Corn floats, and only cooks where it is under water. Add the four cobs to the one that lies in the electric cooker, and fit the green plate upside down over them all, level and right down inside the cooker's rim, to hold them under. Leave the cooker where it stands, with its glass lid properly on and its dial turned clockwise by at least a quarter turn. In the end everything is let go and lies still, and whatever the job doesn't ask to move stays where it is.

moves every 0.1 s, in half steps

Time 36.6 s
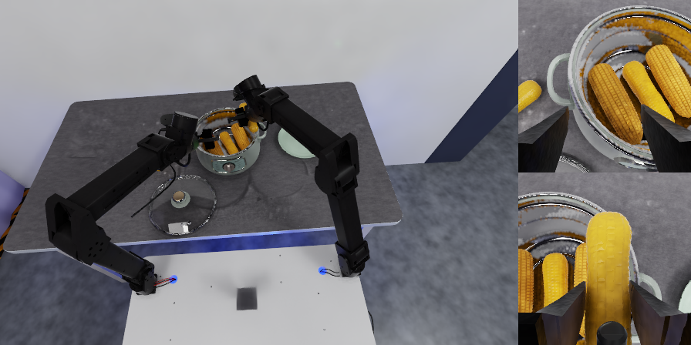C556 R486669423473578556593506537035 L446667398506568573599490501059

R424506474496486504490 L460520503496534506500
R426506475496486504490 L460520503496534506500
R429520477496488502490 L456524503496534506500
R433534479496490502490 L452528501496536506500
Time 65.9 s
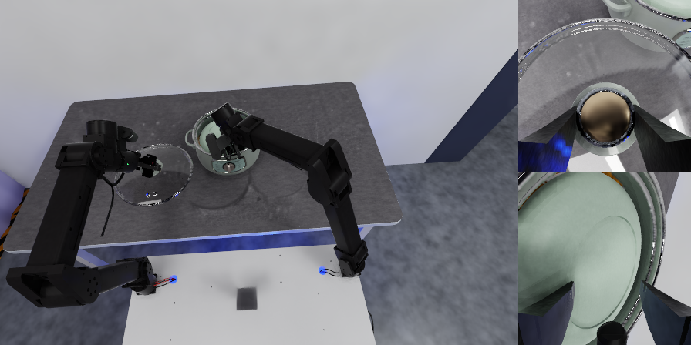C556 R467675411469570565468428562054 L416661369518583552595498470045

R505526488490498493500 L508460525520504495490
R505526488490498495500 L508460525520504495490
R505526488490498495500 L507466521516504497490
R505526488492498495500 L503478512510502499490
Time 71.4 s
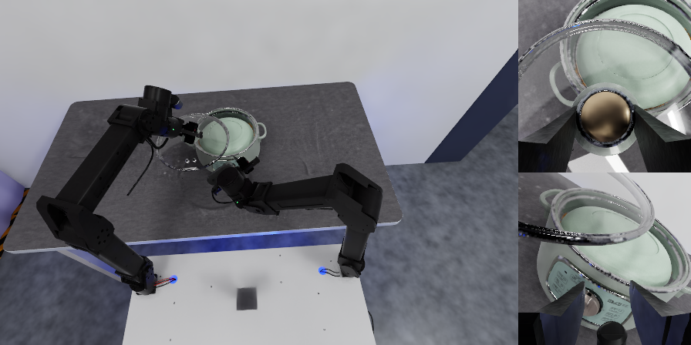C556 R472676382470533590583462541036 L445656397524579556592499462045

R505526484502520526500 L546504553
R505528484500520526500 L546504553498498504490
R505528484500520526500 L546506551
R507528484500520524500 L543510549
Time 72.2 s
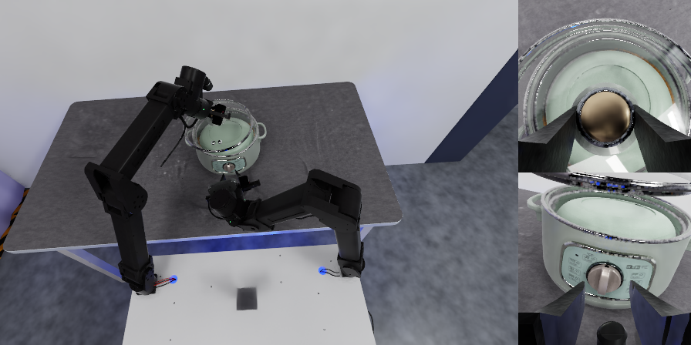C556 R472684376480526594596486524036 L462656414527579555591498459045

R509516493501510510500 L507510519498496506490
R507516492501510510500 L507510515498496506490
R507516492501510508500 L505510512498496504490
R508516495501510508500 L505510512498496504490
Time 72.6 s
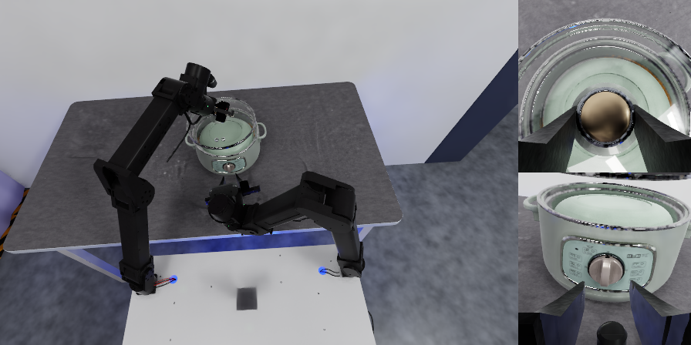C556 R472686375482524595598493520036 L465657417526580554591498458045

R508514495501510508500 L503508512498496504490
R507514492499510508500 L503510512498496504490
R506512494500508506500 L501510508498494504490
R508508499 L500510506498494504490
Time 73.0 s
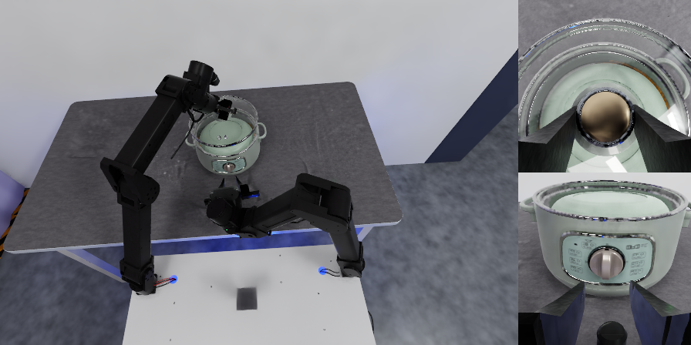C556 R472688373484523596599499516036 L467657419527580554591498458045

R508506501 L496510504498496504490
R508504501 L492510501500496504490
R508504501 L492510501500496504490
R508506501 L492508503500496504490
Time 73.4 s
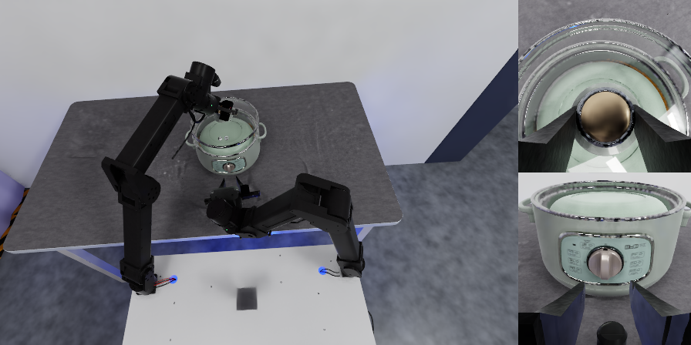C556 R473688373485523596599499515036 L467658419527580553591498458045

R506506500 L492502503500494504490
R504506500 L494502504
L496506502
L498508500
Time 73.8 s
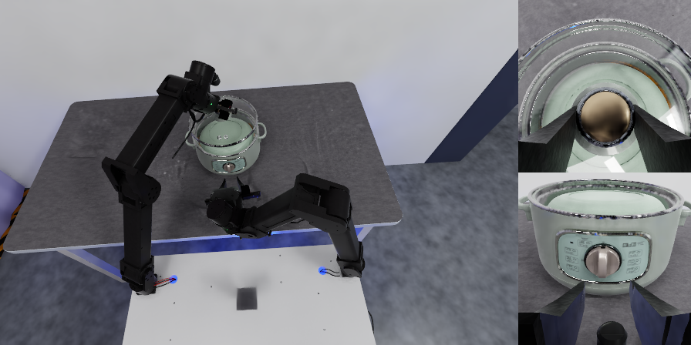C556 R473689373486523596599498515036 L466657419525580554592499460045

L500506500
L500506500
hold
hold
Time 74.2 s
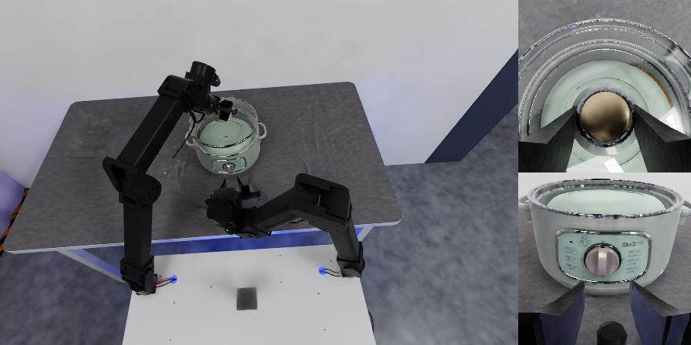C556 R473689373486523596599498515036 L466658419524581554592499460045

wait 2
R495506518500504500500 L500512502
R487512537500506500500 L502526504
R489512547 L502536502
R487508545 L502532502
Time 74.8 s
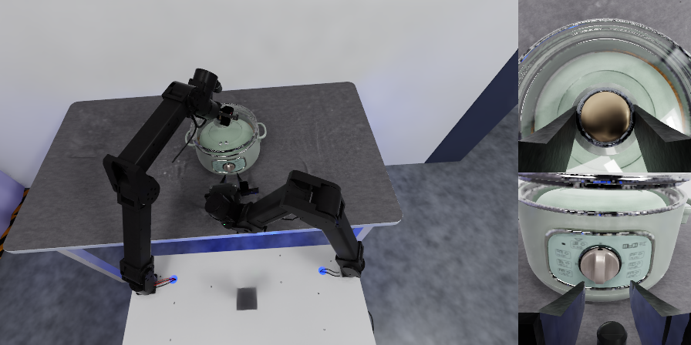C556 R473692380490523597599497511036 L466665419523582552592499460045

R485502537500498502494 L502520504
R488500529500496502494 L502514504
R491500517 L500510502
R491500511 L500510500
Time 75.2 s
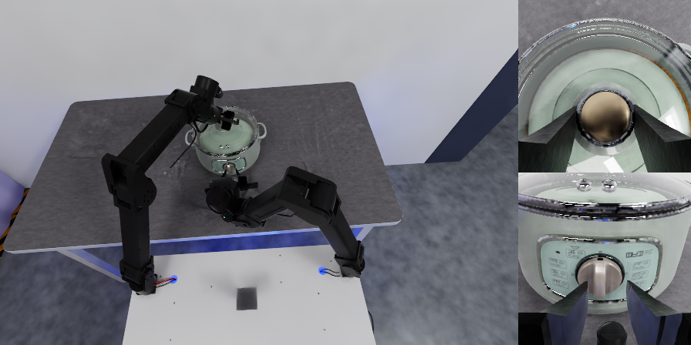C556 R472693385490523597599497511031 L466669419523581554592500460045

R490498505 L500506500
R492496503 L500506500
R492496501500498502478 L500506500
R492496501500498502478 L500506500
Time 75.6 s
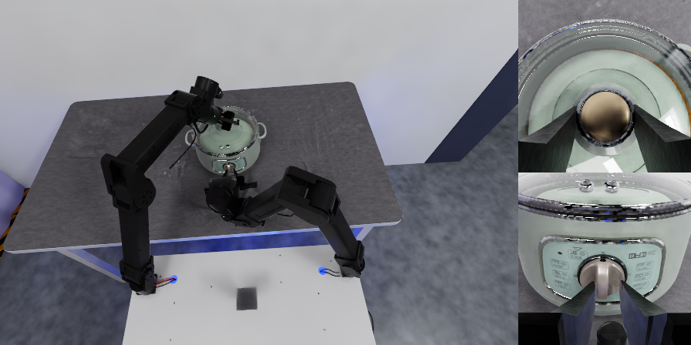C556 R471692385489524597599498512015 L466669419523581554592500460045

R494496502500498502489 L500506500
R502498502 L498506500
R502498502 L498506500
R502496502 L500506498
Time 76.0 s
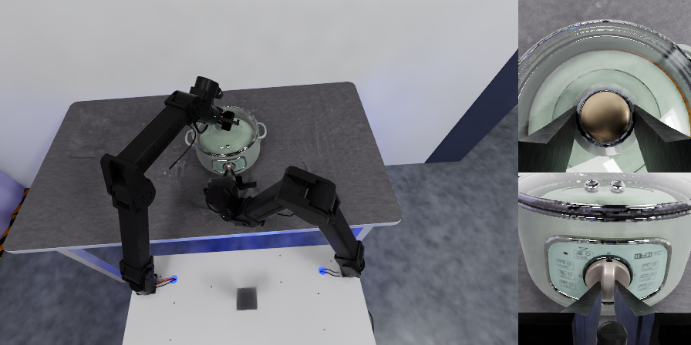C556 R470692385488524596599498513010 L466669419524580555592500460045

R502498502 L500506498498500500523
L500504498498500500523
L498504498496500502519
L497510492494500504500
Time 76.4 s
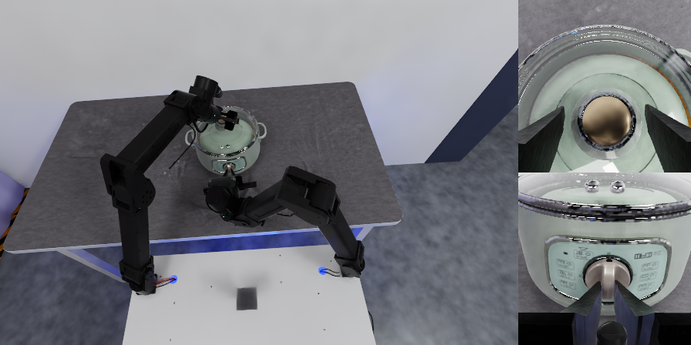C556 R470692385488524596599498513010 L466668420524580555592499461067

L498510494
L498508496
L500506496
R502498502497512546500
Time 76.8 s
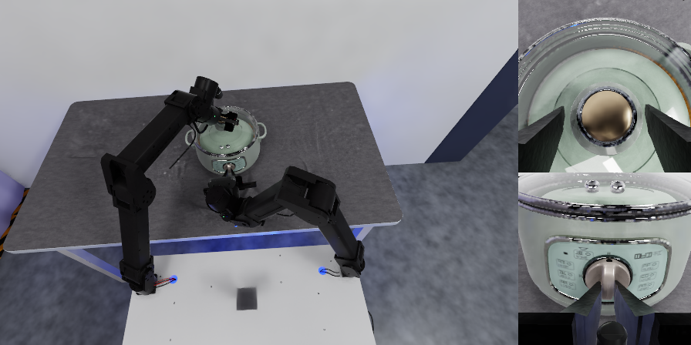C556 R470693385488524596599501512010 L466669419524581554592499461067

R502498502491520592500
R502498502487526619500 L493476485
R502498502487528627500 L486452471
R502498500488526613500 L483434457506500498500
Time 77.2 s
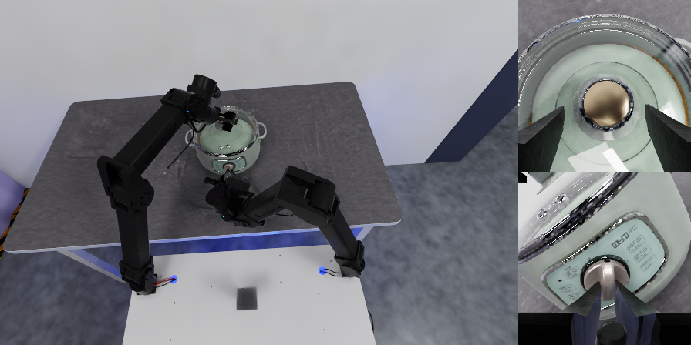C556 R471693385488523597577564495011 L464665416524581554592499461067

R502498500489522599500 L481430453510502497500
R504498500491520590500 L477440452510502497500
R504498500491522600500 L477446452510502497500
R504498500488526613500 L480446450510502497500
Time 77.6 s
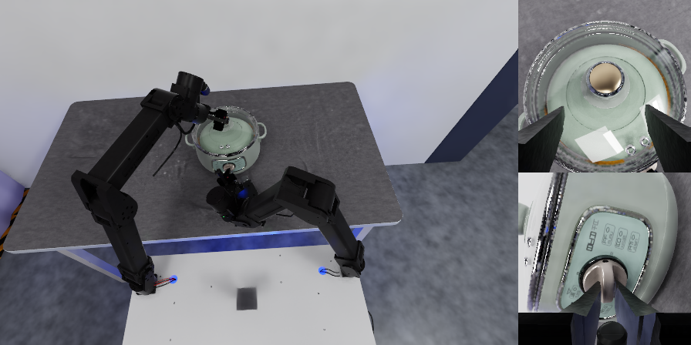C556 R471693385488522597524595481011 L461653407526577559592499460067

R504498502492518580500 L486462469508502499500
R504498502492518584500 L495486488
R504498502489522601500 L498504496
R502498502493518576500
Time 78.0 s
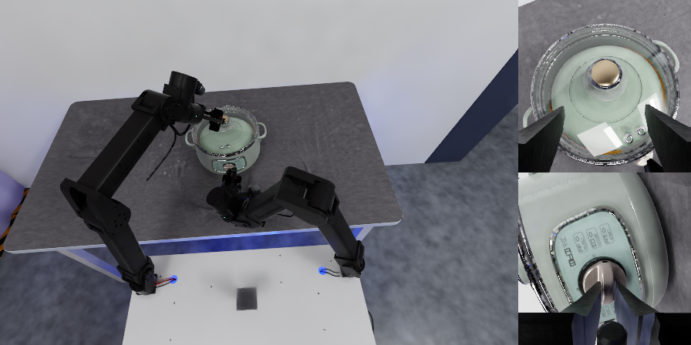C556 R470694385488522597469592476010 L459650404527575560592500460067

R502498502495508536500
R502496502499504510500
R502498502
R504498502500502500522
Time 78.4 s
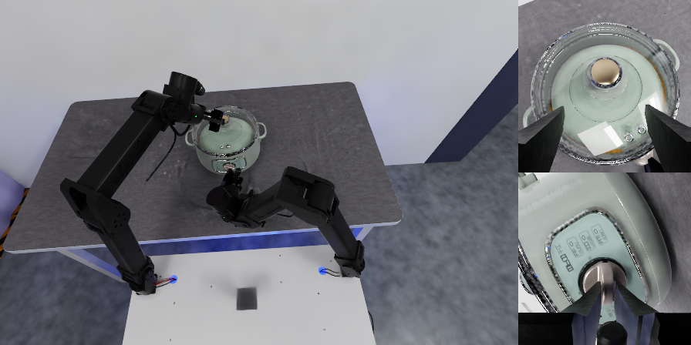C556 R471694385489521597459588476014 L459650404527575560592500460067

R504498502500500500522
R498502498498498500513
R491506491496494498500
R493506491496494498500
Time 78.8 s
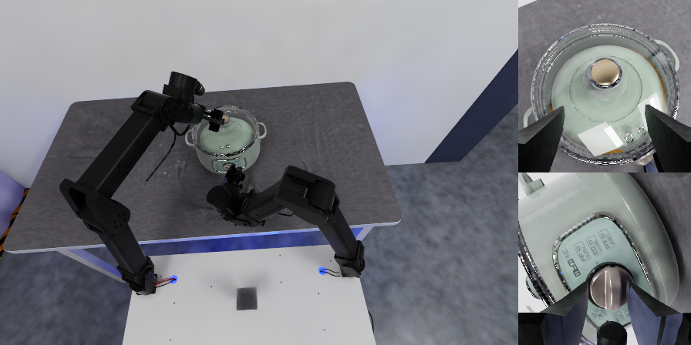C556 R471693386490521597458588477031 L459650404527575560591500460067

R492504493
R496504498
R502498474
R505492452
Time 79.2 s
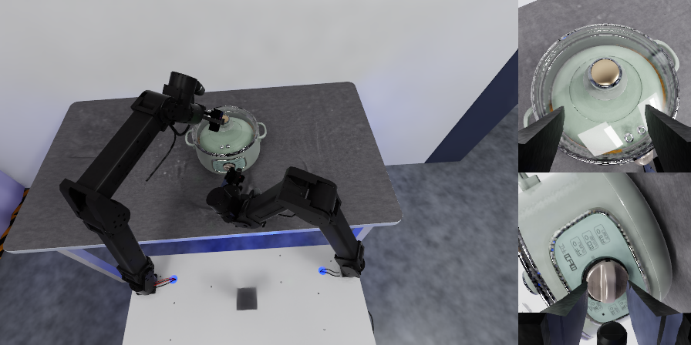C556 R471693382487522597459588475031 L459650404527575561591500460067

R506482444
R511480455
R513482465
R510486473
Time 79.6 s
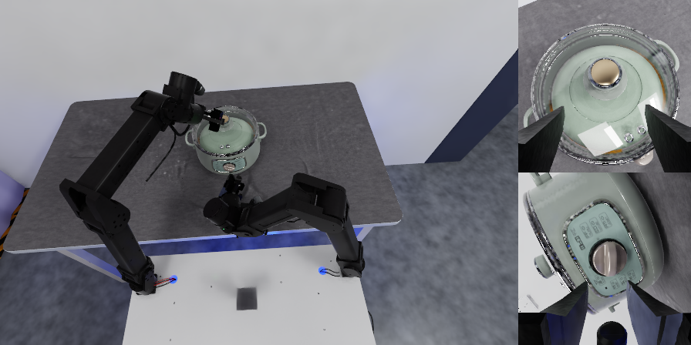C556 R471689373487522597459587474031 L459650404527575561591500460067

R510486479
R509486485
R507486488
R507488488
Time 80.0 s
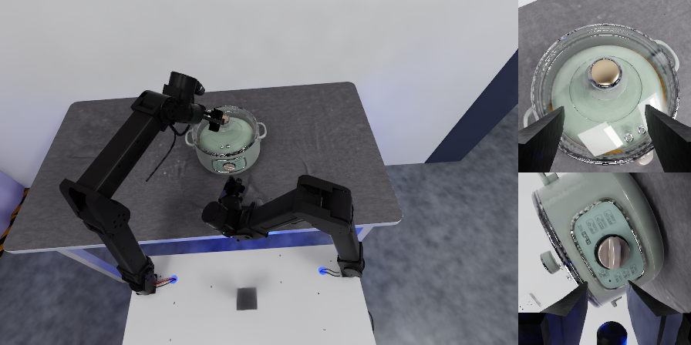C556 R472687370487522597459588474031 L459650404527575561591500460067

R505488488
R505486490
R505486490
R504488494
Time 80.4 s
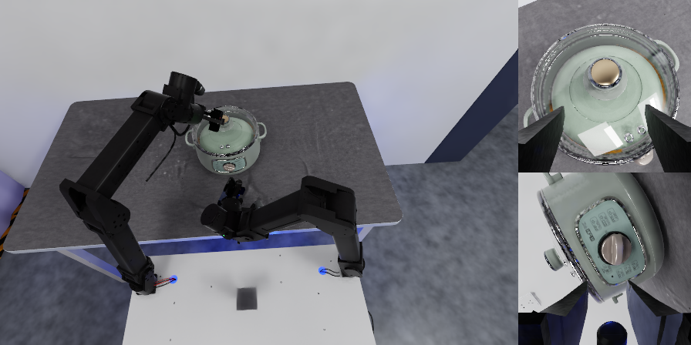C556 R472686368487522597459588474031 L459650404527575561591500460067

R504492498
R504494500
R502494500
R502494500
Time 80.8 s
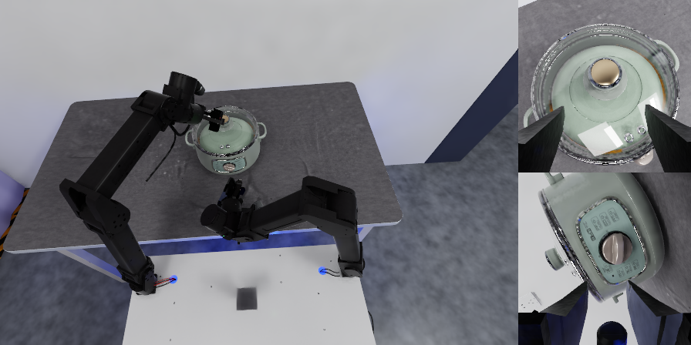C556 R472685368488522597459588475031 L459650404527575561591500460067

R502494502
R502496502
hold
hold
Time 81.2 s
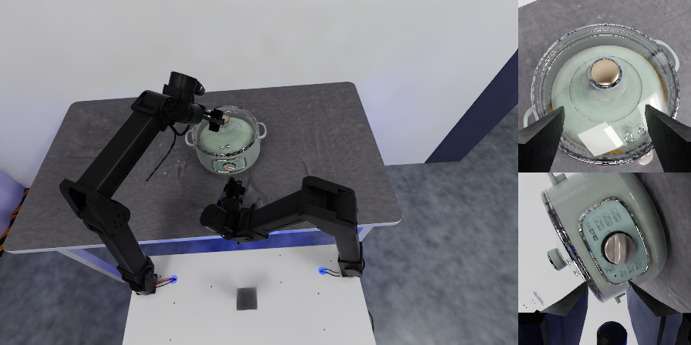C556 R472685368488522597459588475031 L459650404527575561591500460067

hold
hold
hold
hold
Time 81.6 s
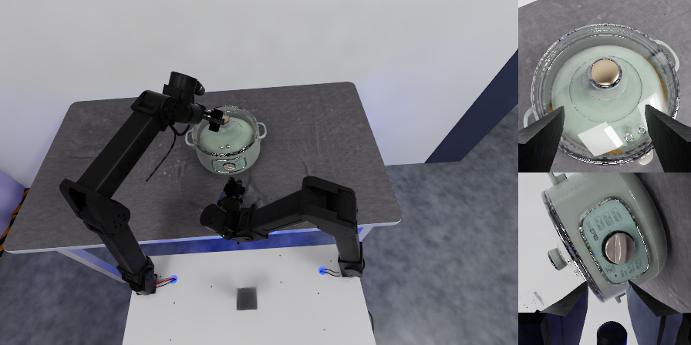C556 R472685368488522597459588475031 L459650404527575561591500460067

hold
hold
hold
hold
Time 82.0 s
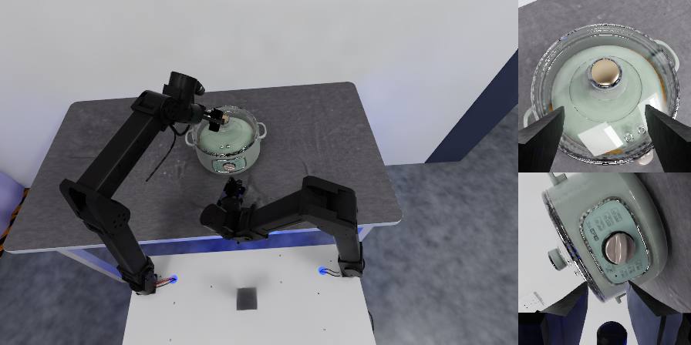C556 R473685368488522597459588475031 L459650404527575561591500460067

hold
hold
hold
hold
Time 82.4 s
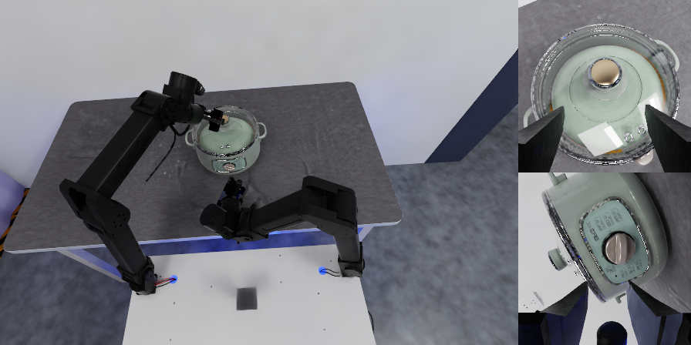C556 R473685368488522597459588475031 L459650404527575561591500460067

done
